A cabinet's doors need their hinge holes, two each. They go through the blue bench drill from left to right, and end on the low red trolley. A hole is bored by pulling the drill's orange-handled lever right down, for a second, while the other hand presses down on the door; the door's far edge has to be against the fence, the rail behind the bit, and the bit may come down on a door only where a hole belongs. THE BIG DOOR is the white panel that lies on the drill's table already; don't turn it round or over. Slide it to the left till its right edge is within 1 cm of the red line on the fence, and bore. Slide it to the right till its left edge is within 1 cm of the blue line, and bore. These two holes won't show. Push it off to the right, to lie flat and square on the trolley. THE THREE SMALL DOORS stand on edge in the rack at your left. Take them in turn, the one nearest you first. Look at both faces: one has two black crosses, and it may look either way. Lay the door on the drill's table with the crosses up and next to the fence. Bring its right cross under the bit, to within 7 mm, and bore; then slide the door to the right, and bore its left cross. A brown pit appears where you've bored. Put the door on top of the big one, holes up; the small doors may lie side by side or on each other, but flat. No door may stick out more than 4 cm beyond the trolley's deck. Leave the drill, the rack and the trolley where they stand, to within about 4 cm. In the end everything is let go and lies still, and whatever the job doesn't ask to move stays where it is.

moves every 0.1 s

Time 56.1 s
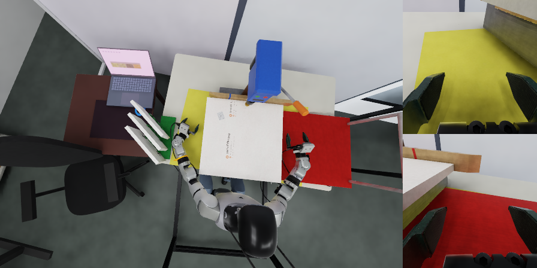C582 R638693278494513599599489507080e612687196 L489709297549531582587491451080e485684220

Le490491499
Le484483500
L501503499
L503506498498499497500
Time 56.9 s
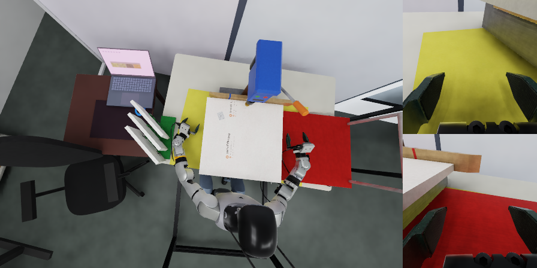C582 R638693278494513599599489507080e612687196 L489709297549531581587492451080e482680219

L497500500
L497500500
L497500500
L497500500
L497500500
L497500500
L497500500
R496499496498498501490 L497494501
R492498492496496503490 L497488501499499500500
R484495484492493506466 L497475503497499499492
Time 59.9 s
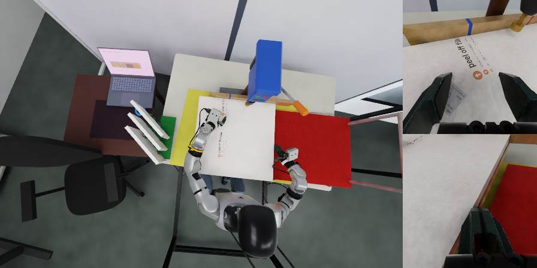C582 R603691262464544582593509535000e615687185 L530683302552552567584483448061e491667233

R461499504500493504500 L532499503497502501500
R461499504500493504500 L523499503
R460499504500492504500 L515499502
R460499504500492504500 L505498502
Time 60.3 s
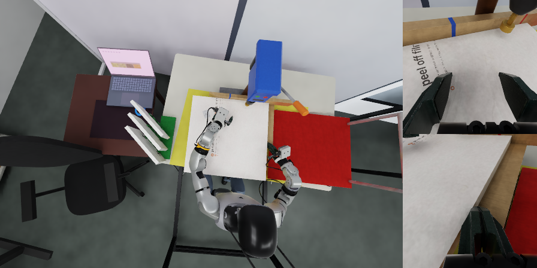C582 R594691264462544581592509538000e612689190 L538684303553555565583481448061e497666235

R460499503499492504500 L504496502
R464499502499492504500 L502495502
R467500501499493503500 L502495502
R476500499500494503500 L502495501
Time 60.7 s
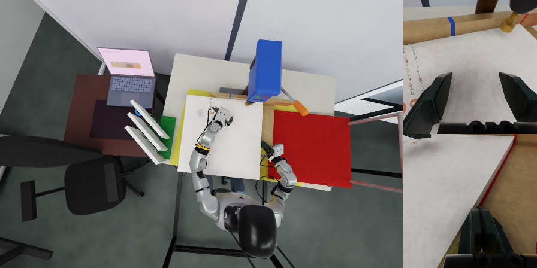C582 R586691266460544580591509540000e609691194 L538685303553555565583481448061e497666235

R482500498500494503500e500499501 L502495501
R486499497499494504500e503498499 L503495501
R487500497499495505500 L503494501
R487500497499495505500 L503495501
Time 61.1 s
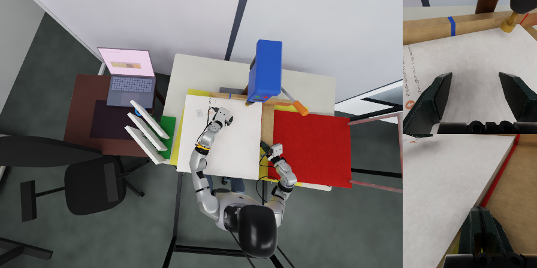C582 R585691266460545580591509541000e610690194 L538685303553555565583481448061e497666235

R487499497500495504500 L503495501
R492498497501495504500 L503494501
R496497496502496503500 L503495501
R506490498504498501514 L503495501
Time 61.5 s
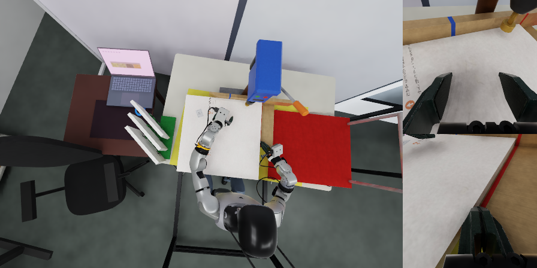C582 R586691265458543580590508542002e610690193 L538685303553555565583481448061e497666235

R517485500507501499506 L503494501
R520475506510505497500 L503495501
R521469512511508496500 L503495501
R518469513510508496505 L503494501
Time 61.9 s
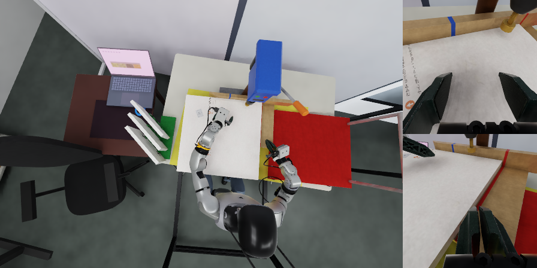C582 R589683267461535585591502541003e612688193 L538685303553555565583481448061e497666235

R519470513509508495509 L503495501
R520469513509509495508 L503495501
R521466515509510495500 L503494501
R516478510506507497500 L503494501
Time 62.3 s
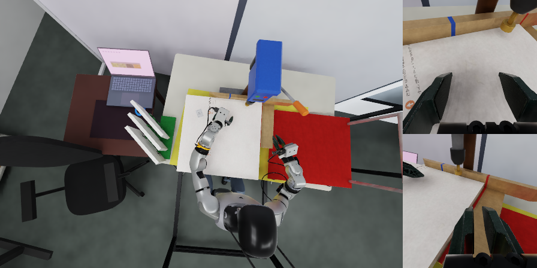C582 R594670271470526592594491533011e614684198 L538685303553555565583481448061e497666235

R515478510505507498500 L503497501500501500500
R516473511506508497500 L503499500
R517464514507508497500 L502501500
R514478510504507498500 L503500500
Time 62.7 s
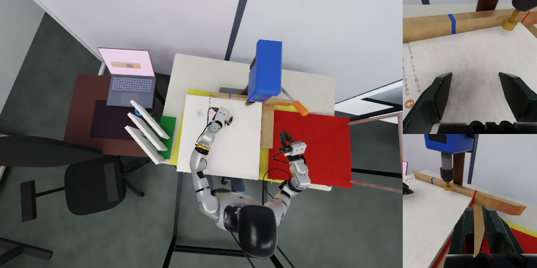C582 R598659275477518596595484526011e614680203 L538685303552556564584481448061e497666235

R511479510503506499505 L503503500
R509473511503506499505 L504505500500500500500
R509465512504506499500 L504508499
R509479509501506500500e503480508 L503505500
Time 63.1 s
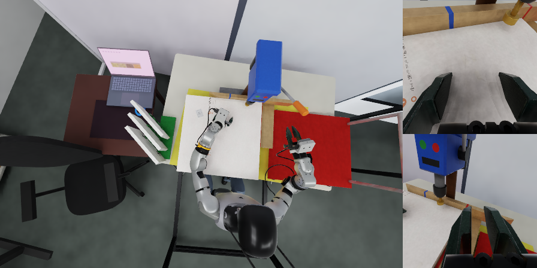C582 R600647278482512598596480520016e614673209 L539688302553556563583480448061e497667235

R508479509500505501500e502479508 L501504500500500501500
R502473509501503502500 L501507499
R501464511502503503500 L501510499
R504480508499503502500 L501510498
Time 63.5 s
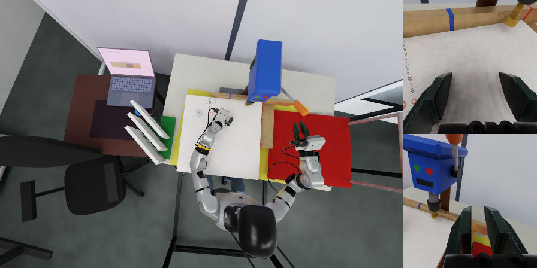C582 R601634281487507599597479514016e614663213 L539688303553555565583481448061e497668235

R504480508498503503500 L501510498
R502474508499503503500 L501509497497500502500
R501465509500503503500e494465507 L501509497497500502500
R503480508498503503500e498476502 L501509496496500502500
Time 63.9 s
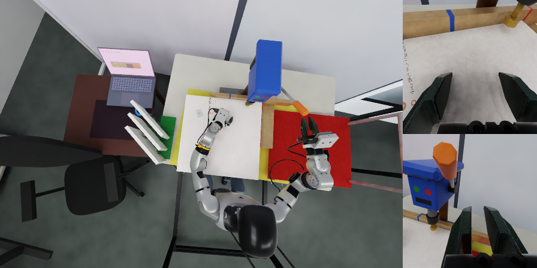C582 R601622283490505599598480510016e612653216 L539688303553554566583482448061e497668235

R500481508498501504500 L501509496496501502500
R495475507498499505500 L501509496497501502500
R496465507499500505500 L500509496497501501500
R499480507498501504500 L500509496497501501500
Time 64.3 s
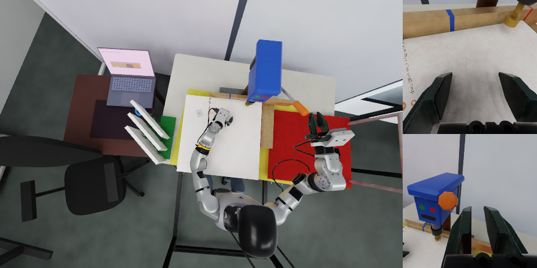C582 R600611284489504599598485511016e609642217 L539688303553554565583481448061e498668235

R497484510497502503500 L500509496497500502500
R491482511498501503500 L500509497497500502500
R491481509499501503500 L500509497497500502500
R490493510498502502500 L501509496497501501500
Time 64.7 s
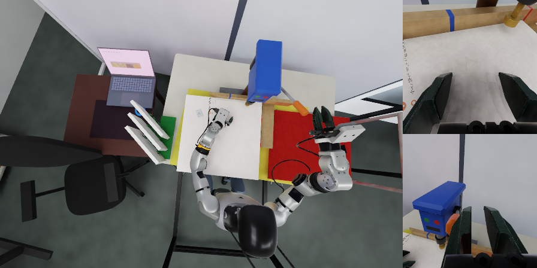C582 R597604287489504599599489511016e604635218 L539688303553554565583482448061e498668235

R487500510 L500509496497500502500
R485500509 L501509496497500502500
R489500507499501501500 L500509497497500501500
R491499506 L501509496496501501500
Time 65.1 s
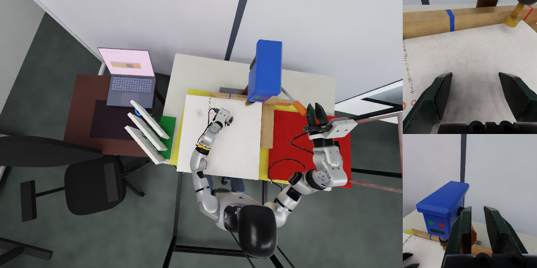C582 R592604289490505599599489511016e600634220 L539688303552554566584482448061e498668235

R493499504 L500509496496501501500
R493498503 L500509496496501501500
R492499503 L500509496497500502500
R491499504 L500509497497500502500
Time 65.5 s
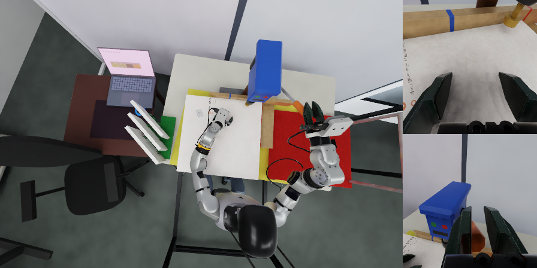C582 R589604291490505599599490511016e598634220 L539688303553554565583481448061e498668235

R492499504 L500509497497500502500
R495499502 L501509496497501501500
R497499501 L500509496497500502500
R498498500 L500509497497500502500
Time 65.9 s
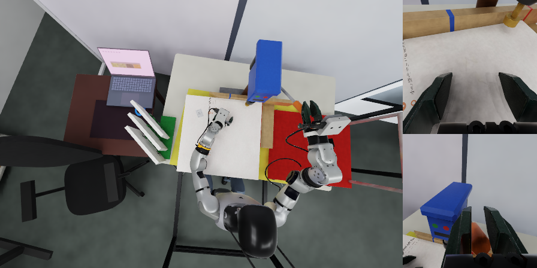C582 R588604291490505599599490510016e597633221 L539688303553554565583482448061e498668235

R498499501 L500509497497500502500
R498499501 L501509496496501501500
R498500501 L500509496496501501500
R497500500 L500509497497500502500
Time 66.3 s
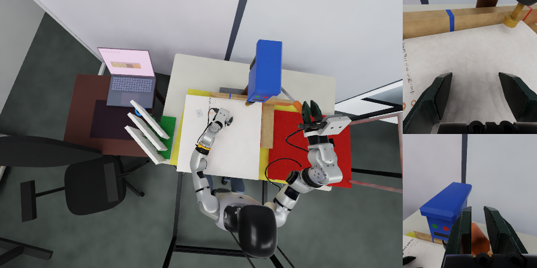C582 R588604291490505599599490510016e597633221 L539688303553554565583481448061e498668235

R497499500 L501509496497500502500
R497500500 L500509497497500502500
R498501501 L501509496497501502500
R498500501 L501509496497501501500
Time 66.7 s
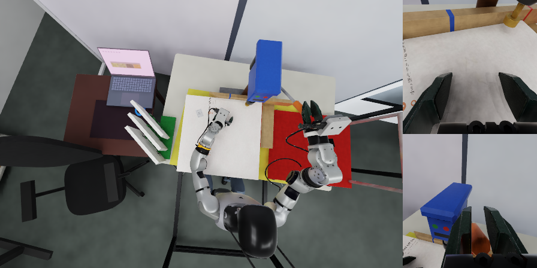C582 R588603291490505599599490510016e597633221 L539688303553554565583482448061e498668235

R497500501 L500509496497500502500
R498500501 L500509496497500502500
R498500501 L500509496497500502500
R497500501 L500509496496501501500
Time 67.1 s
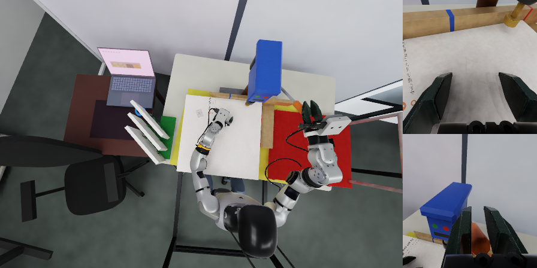C582 R588604291490505599599490510016e597634221 L539688303552554566584482448061e498668235

R497500500 L500509496496501501500
R498506500 L499514496495500502500
R497511500 L499519494494500503500
R496524495 L498525493493500504500
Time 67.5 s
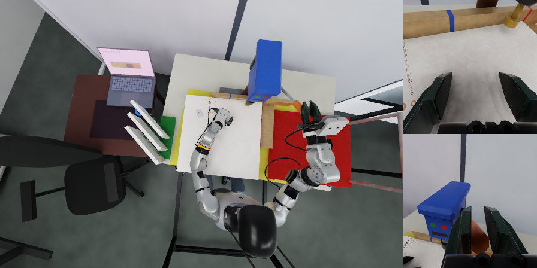C582 R589606291491504600599490509016e598637222 L539688303553554566583481448060e498668235

R494531488 L497530491491500504500
R494540484 L496530491491500504500
R494545484497499500500 L497530490491500504500
R494544486496498500500 L496531489490500505500
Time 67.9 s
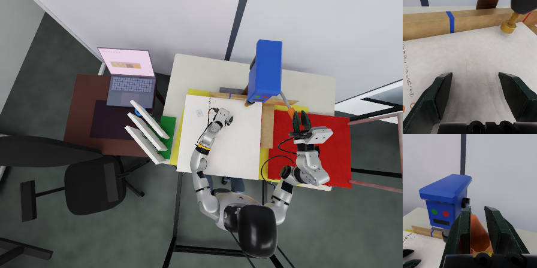C582 R589617286492501600599490508018e600651225 L539688304553553566583481448060e498668235

R495544489496498500500e506537498 L496530489490500505500
R494545491497498499500e510537493 L497530489490500505500
R493541493 L496530489490500505500
R494538496 L496530489490500505500
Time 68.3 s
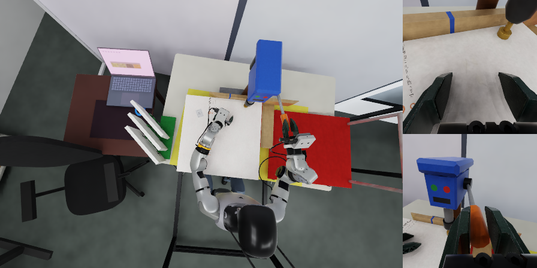C582 R588632283492503600599490508018e603664222 L539688304553553566583481448060e498668235

R494539498 L497530489490500505500
R495531500e512522484 L496530489490500505500
R494525502e511515486 L496530489490500505500
R494525504497497500500 L497530489490500505500
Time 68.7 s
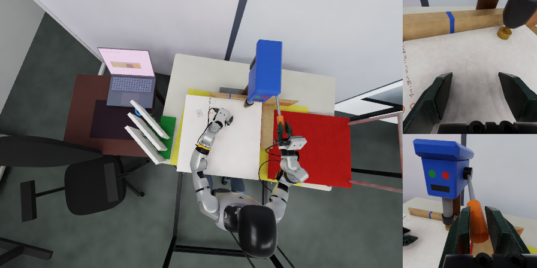C582 R588640282493501600599490508019e607672217 L539688304553553566583481448060e498668235

R495526505497498500500 L496531489490500505500
R494523505497498500500 L496530489490500505500
R495521506497498499500 L497530488490500505500
R495522507496497500500 L496530489490500505500
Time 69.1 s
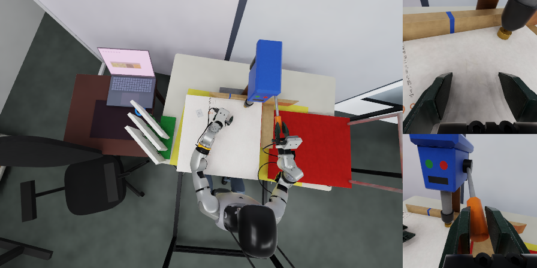C582 R589645283493501600599490507018e608675215 L539688304553553566583481448060e498668235

R495520506496497500500 L497530489490500505500
R495518506497498501500 L497530488490500505500
R496514504497498501500 L496530489490500505500
R496511503497498500500 L497530488490500505500
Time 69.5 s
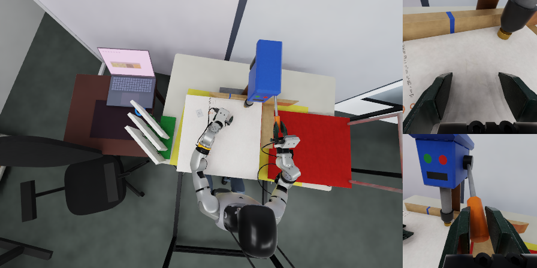C582 R589648284492501600599490508019e608677213 L539688304553553566583481448060e498668235

R496512503496498500500 L497530488490500505500
R496512503496498500500 L497530488490501505500
R496512503496498501500 L496530488490501504500
R496512503495498500500 L496530488490500505500
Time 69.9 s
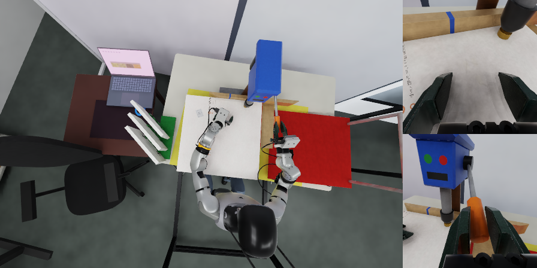C582 R589648284492500600599490508018e608677213 L539688304553553566583482448060e498668235

R496512503495498500500 L496530489490500505500
R496512503495498500500 L496530489490500505500
R496511502496498500500 L496530488490500504500
R496511502496498500500 L496530488490500505500
R495510502495498500500 L497530488490500504500
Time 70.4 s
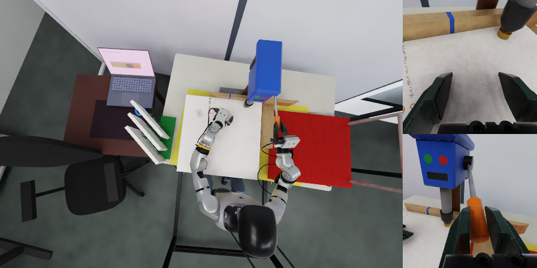C582 R588648284492500600599490508018e608677213 L539688304553553566583482448060e498668235

R496509502495498500500 L496530489490500505500
R496499499495498500500 L496530489490500505500
R495489496496498501500 L496530488489500505500
R495477495496498501500 L496530488489500504500
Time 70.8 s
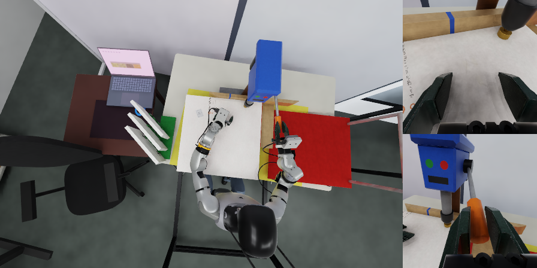C582 R588645283493501600599489507018e608675215 L539688304553553566583482448060e498668235

R495472495496498501500 L497530489490500504500
R495475497495498501500 L497529489490500504500
R495475501495497501500 L497525490491500504500
R495473506495497501500e503464504 L498520491492501503500
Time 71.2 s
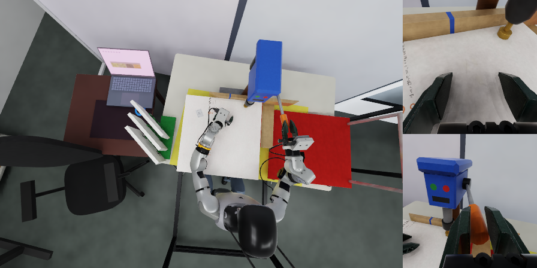C582 R588629282493501600599489507018e605662221 L539688304553553566583482448060e498668235

R495473508496497501500e505461500 L499516492494501503500
R496467514496497501500 L499506493496500501500
R497459519496498501500 L499496495499499500500
R497459522495498501500 L493487492500497498500
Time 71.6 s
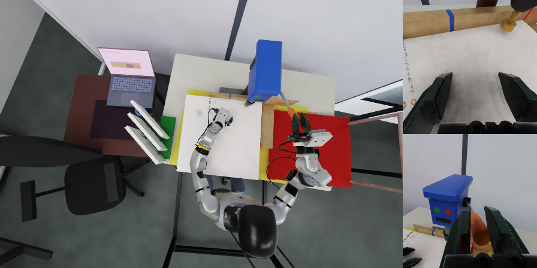C582 R587612285490501600599489510017e605646221 L538688303552554566584482449060e496669234

R500465524495499501500 L487480491501495496500
R505481520495501500500 L476480490503494495500
R507494516496503500500 L470481491504494495500
R504499511497502500500 L473485493503496496500
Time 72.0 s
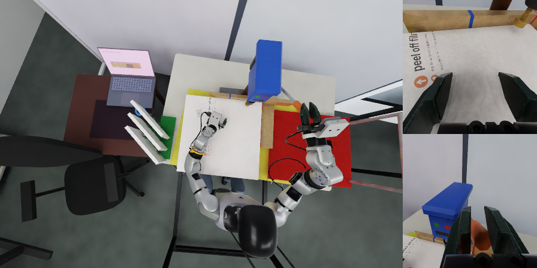C582 R588604290490504599599490510017e601634219 L528685299547553571588480456060e489671230

R500498506 L473486493503496496500
R501499503 L469488493503495496500
L463489491502494496500
L476488495503496497500
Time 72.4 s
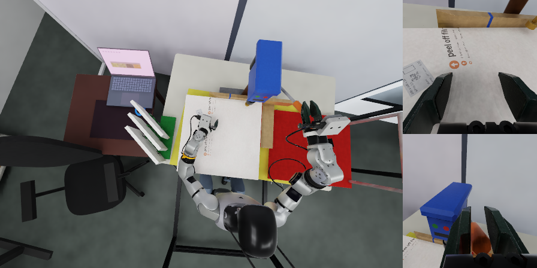C582 R588604291491505599599491510017e600633219 L516684296543551574590479462060e482672225

L476489493503496497500
R498499500 L472491490502495497500
L463491488502493496500
L476489492503496496500
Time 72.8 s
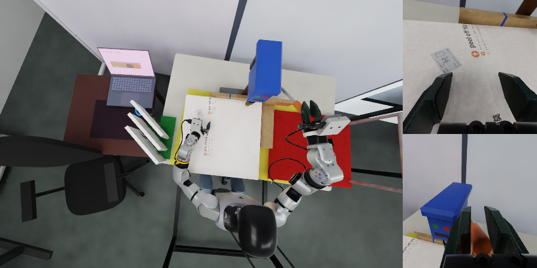C582 R588604291491505599599491510017e599632219 L506684293539551577592478467060e477672220

L477490490503496497500
L473491486503494497500
L465494481502492498500
L476490488503495497500
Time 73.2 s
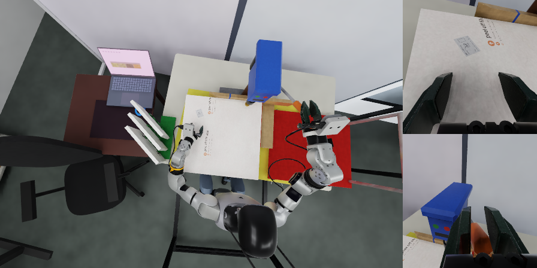C582 R588604291490505599599491510017e599632219 L495685286534551579594476475060e471672211

L477488487504495498500
L473491483503494498500
L468495479502493498500
L476490487504494498500
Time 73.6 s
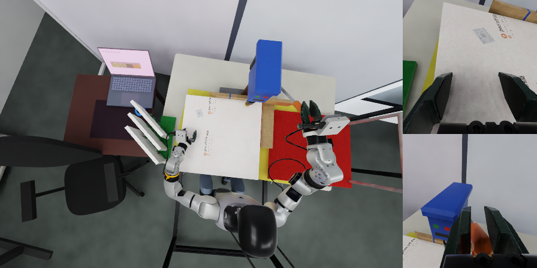C582 R588604291490505599599491510017e599632219 L486686280530551581595474481060e468673203

L480488490504495498500
L481490491504496499500
L481494490502496499500
L483493492502496500500
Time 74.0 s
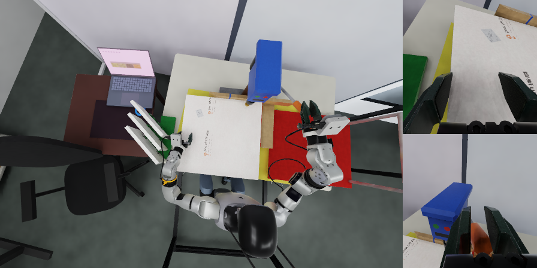C582 R588604291490505599599491510017e599632219 L481684276527549583595473485060e467673198

L485494493502496500500
L487496494502497500500
L490496496
L490496497
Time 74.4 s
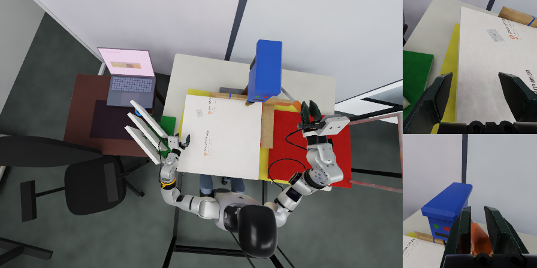C582 R588604291490505599599491510017e599632219 L478684274526549583595473486060e466673196

L490497496501497500500
L489498495501497500500
L489498495501497501500
L491498497
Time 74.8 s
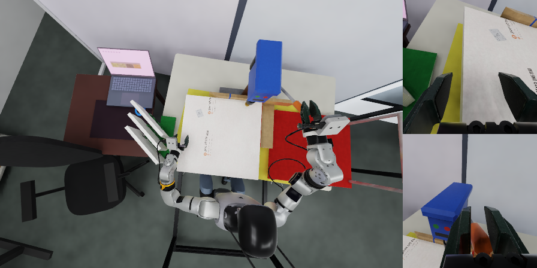C582 R588604291490505599599491510017e599632219 L476684272525548584595472488060e466673194

L493497499
L495498499
L495498499
L495498499
L495498499
L495498499
L495498499
L494498499
L494499499
L495499499
L495498500
L495498500
L495504499500498499500
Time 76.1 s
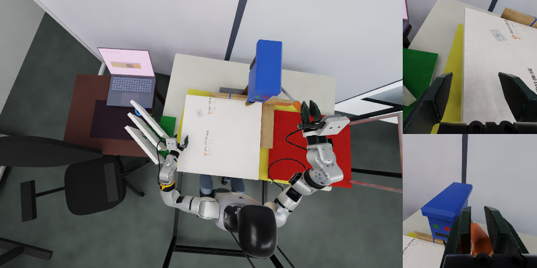C582 R588604291490505599599491510017e599632219 L476684272524548584595473488060e466673194

L496509499500497499500
L498514499500497498500
L501516498
L504510498500499500500
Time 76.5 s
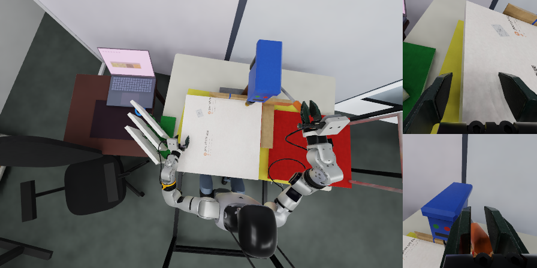C582 R588604291490505599599491510017e599632219 L477688272525548584595470489060e467676193

L507504498500501501500
L509501498500502501500
L511500498500502500500
L512499498500502500500
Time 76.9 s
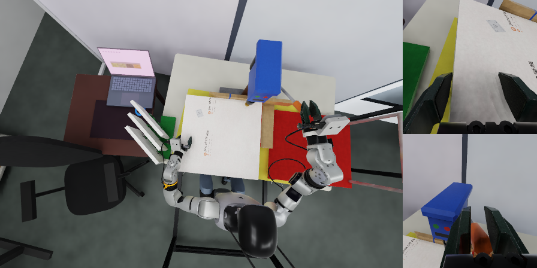C582 R588604291490505599599491510017e599632219 L480689272526548584595471487060e468677193

L512499497500503500500
L519499496500505499500
L525499495500507497500
L534498494500510496500
